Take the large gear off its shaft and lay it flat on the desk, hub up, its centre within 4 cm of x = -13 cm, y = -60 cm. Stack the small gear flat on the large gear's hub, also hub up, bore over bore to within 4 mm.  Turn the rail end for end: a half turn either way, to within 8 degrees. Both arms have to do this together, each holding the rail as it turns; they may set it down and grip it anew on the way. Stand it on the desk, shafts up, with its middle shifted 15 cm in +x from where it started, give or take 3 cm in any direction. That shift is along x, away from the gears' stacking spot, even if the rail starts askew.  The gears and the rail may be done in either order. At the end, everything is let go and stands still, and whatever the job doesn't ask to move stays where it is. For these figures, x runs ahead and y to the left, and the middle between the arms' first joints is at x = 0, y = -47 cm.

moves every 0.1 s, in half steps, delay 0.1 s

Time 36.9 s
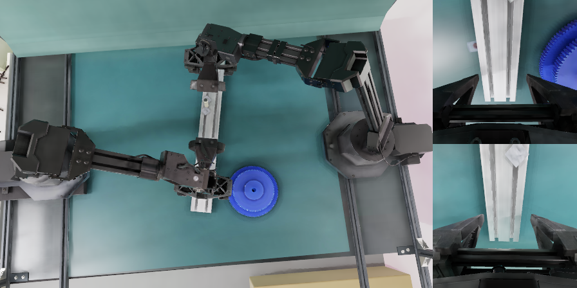C577 R493734360500600503400500509073 L486737271500600499599500488074

R575454480500546500500 L425456522500546500500
R557474487501532502500 L444476517500530500500
R555484481501532502500 L445484527500528500500
R562490469501538502500 L436492540500534500500
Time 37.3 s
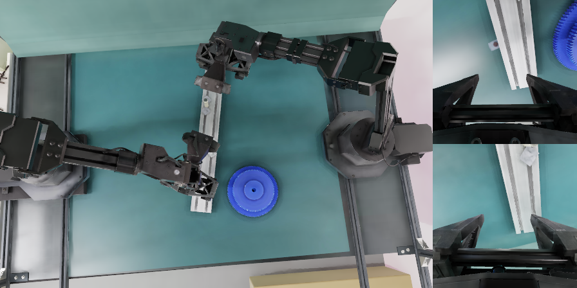C577 R503728356501600502405501531073 L476730273500600499594500465074

R551490474499530502500 L447494535500528500500
R547490467501530502500 L451494542500528500500
R551496451499536502500 L447498549500534500500
R542496454499530502500 L454496545500528500500
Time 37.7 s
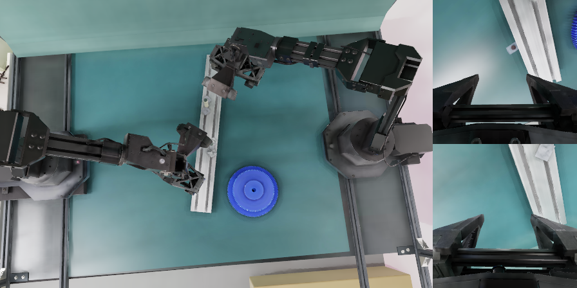C577 R512727351502600502413501550073 L468729280500600499585500447074

R536494447501528502500 L458496552500528500500
R539498438500534500500 L458498559500534500500
R534498441498528501500 L463498555500528500500
R529500438498528501500 L467500563500528500500
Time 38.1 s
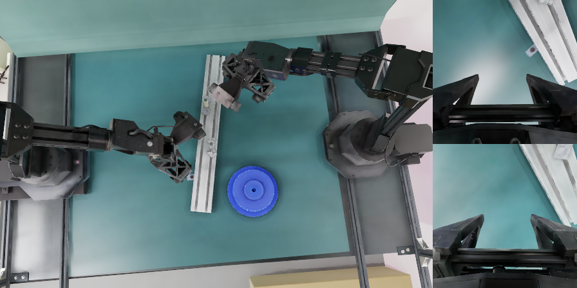C577 R518727341502600501425500566073 L462729290500600499574499432074

R529500430498534501500 L468500568500532500500
R526502433498530501500 L471500563501530502500
R519502431498528501500 L479502568501528502500
R516502426498532501500 L486502572500532500500
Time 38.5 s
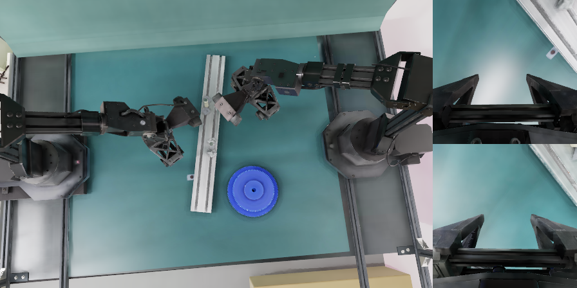C577 R522726330502600501438500579073 L458729302500600500560499420074

R514502428498530501500 L487502570501530502500
R509502425498530501500 L496502571500528500500
R505504424499532498500 L501504576501532502500
R503504433499530498500 L503504567501530502500
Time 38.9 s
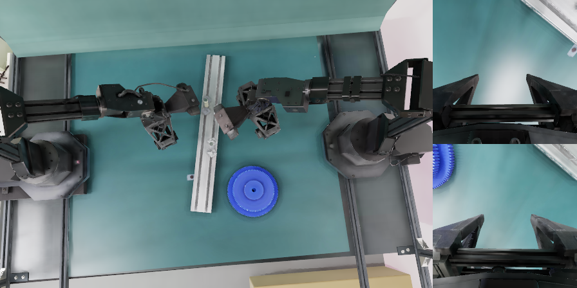C577 R524726317501600500455501589073 L456729315500600500543500410074

R494504431498530501500 L510502570500530500500
R485504429498536501500 L515502573500534500500
R486504438498528501500 L514502562500528500500
R479502435498530501500 L519502563500530500500
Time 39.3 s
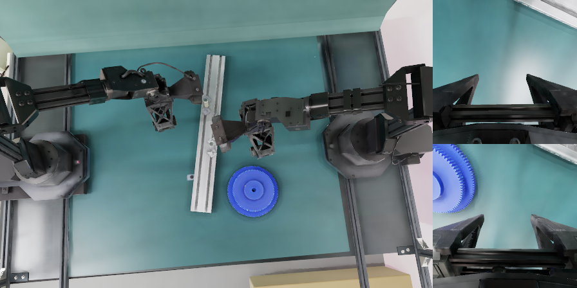C577 R522726305501600499473501596073 L458729327500600500525500403074

R472504433498538499500 L524502566501538502500
R478506450499528498500 L520502551501528502500
R474504447500528500500 L524502552500530500500
R466504443498538501500 L534500559500538500500
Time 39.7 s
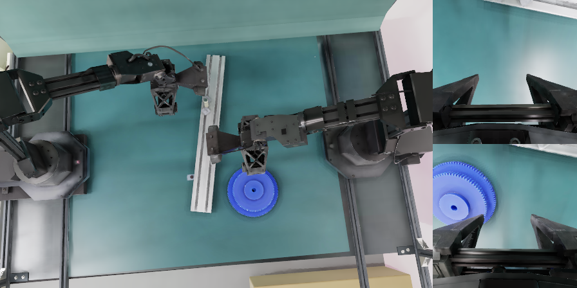C577 R519726294501600498493502600073 L461729338500600501506501400074

R456502437498544501500 L542500563500544500500
R455502439498544499500 L543500561500544500500
R452502444498546501500 L545500554500546500500
R452504453500546500500 L546498550500546500500
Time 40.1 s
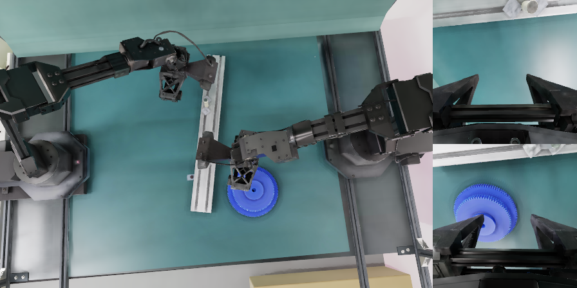C577 R512726284501600497520503598073 L467730348500600501479501402074

R449502457500546500500 L547498544500546500500
R451502461500544500500 L548496539500544500500
R451502470500544500500 L547496531499544498500
R452500475500546500500 L548496525499546498500
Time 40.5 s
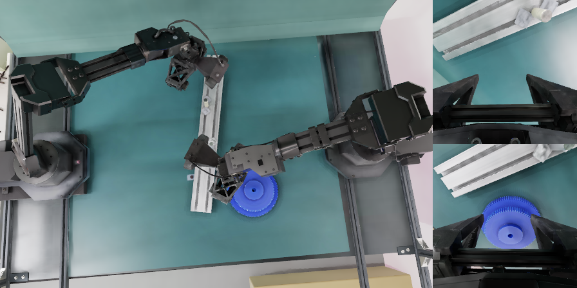C577 R504726276500600496547503588073 L475730356499600501452501413074

R453502479500546500500 L545494521501546498500
R454502483498546501500 L545492515501546498500
R453500488499544502500 L544494511499546498500
R456500489501546502500 L543494507499546498500
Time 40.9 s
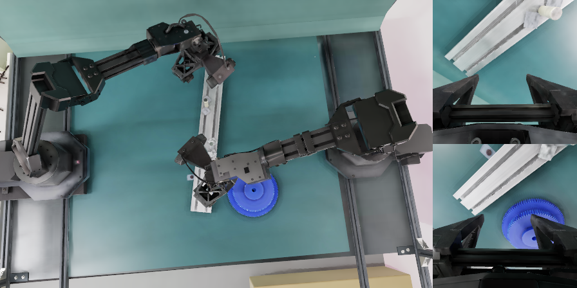C577 R497727272499600495571504571073 L482731361500600502429502429074

R459502492501546502500 L543494499499548498500
R462504496501546502500 L543496497499548498500
R465506499501546502500 L542498493499548498500
R465508501500546500500 L537502490499548498500
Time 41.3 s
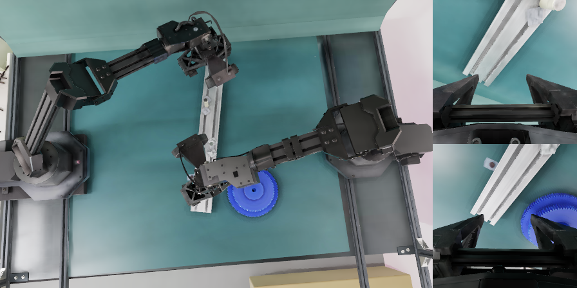C577 R490728270498600495588504547073 L488732363500600502412501452074

R469512502500544500500 L533504491499548498500
R472514505501546502500 L530506490499548496500
R481520507501542502500 L518512489499542498500
R489518507501534502500 L511512489499536498500
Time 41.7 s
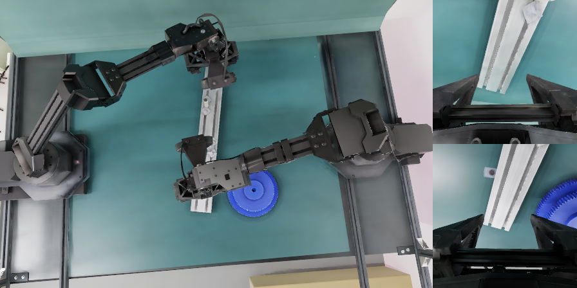C577 R487730270498600496598503521073 L492734362501600502402501479074

R494518510500528500500 L507510488499530498500
R496514509502522499500 L503510487498522501500
R501518510502522499500 L501508487498522501500
R503518510502524499500 L503504487498526501500
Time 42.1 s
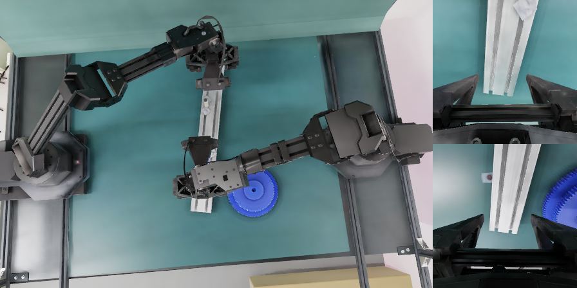C577 R485732270497600496600503505073 L493736363502600502400502495074

R504522509501526498500 L503504489499528498500
R504520509501524498500 L503502487499524498500
R504516507501514498500 L503498489498514499500
R504510509501506498500 L503492489498508501500
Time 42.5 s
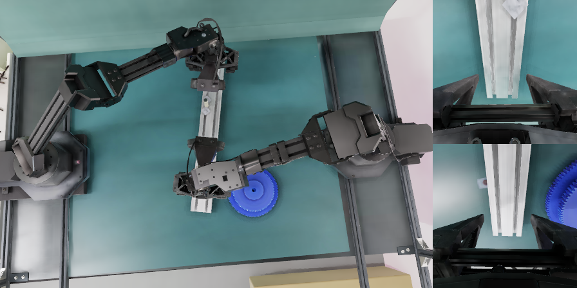C577 R486735270496600496600503491073 L493738362502600502400502509074

R504506507 L503490489
R504506507 L504492491
R503506505 L504490491
R504508507 L506490492
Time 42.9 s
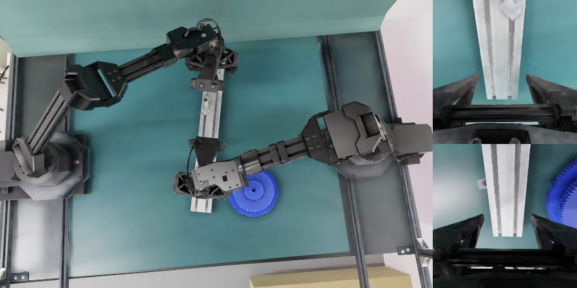C577 R486735270497600496600503491073 L493738362501600502400501510074

R502504506 L506488492
R500502506 L504492493
R499504504 L503492497
L501492502
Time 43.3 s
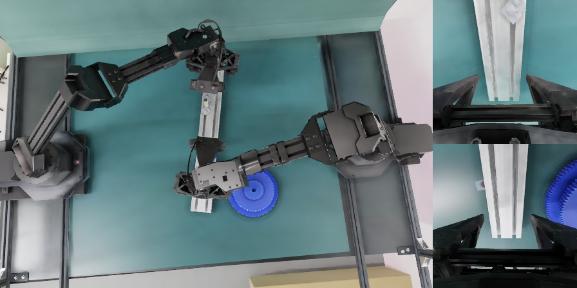C577 R486736270497600497599502490073 L493738361501600501401501511074

R499500504 L501492502
L500492500
L501492502
L501492502
L501492502
L501494502
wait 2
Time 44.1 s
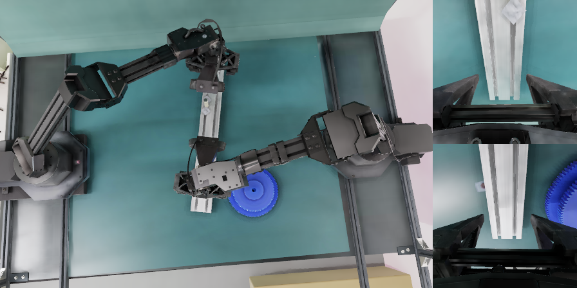C577 R486736270497600497599502490073 L493737361502600501401502511074

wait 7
R498508499501496502500 L500508500500498500500
R495516497501490502500 L498516499499496502500
R498522499502492499500 L496524499
R502524499 L495530497
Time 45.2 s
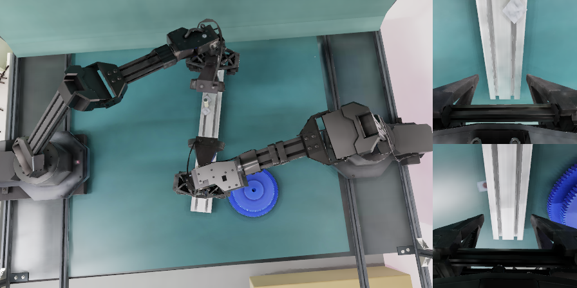C577 R485737270496600497600503492073 L494737361502600502401502511074

R502524499 L496534499
R504524499 L495538495497498505500
R504518499501498496500 L493542496496498507500
R503518497 L492544494496498507500
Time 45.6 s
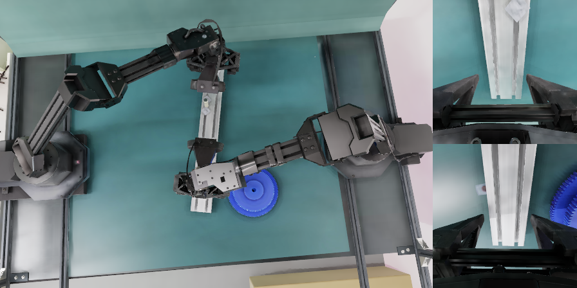C577 R485740271497600497600503492073 L494738361503600502401503511074

R501516498 L493548498496498507500
R499512496 L495542497497498505500
R497506497 L495536497
R499502496 L495530495
